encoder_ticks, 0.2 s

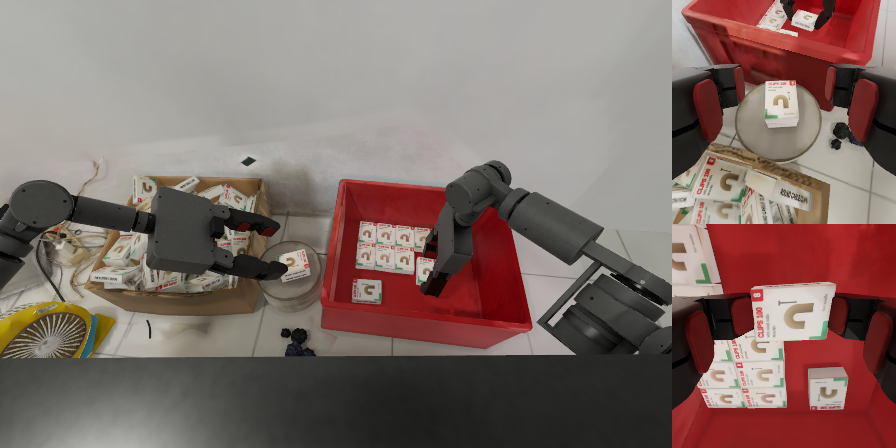R joints 144 -93 33 37 43 -75 -46, 581 -278 62, 4 5 -100, -98 19 -3, 58. L joints -104 -63 117 -102 -66 68 50, 549 161 259, 18 -72 -67, -98 -20 -4, 106. Torso joints 45. Base. Camera 138 1 968, 57 0 -82, 0 -100 -1
3686,986,2422,2466,2539,1192,1529,58,863,1331,3374,890,1295,2823,2622,106,45,0,0,2048

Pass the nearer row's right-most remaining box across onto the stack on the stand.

3689,980,2437,2472,2533,1179,1560,47,863,1331,3374,890,1295,2823,2622,106,45,0,0,2048
